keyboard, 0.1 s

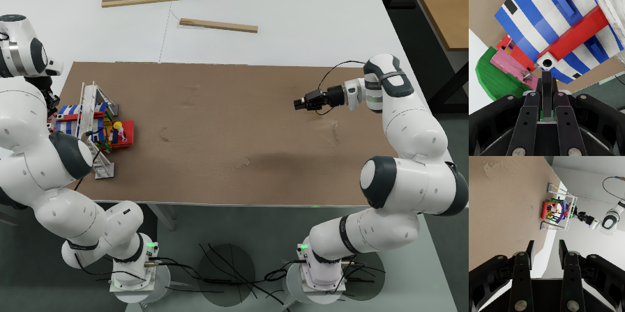R 252 847 657, -95 32 -5, -30 -93 -23, 36. L -676 873 647, -15 97 -20, 82 1 -57, 12. Camera 1126, 2 89 46, 100 -2 0

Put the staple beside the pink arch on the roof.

R> x1 L> x12
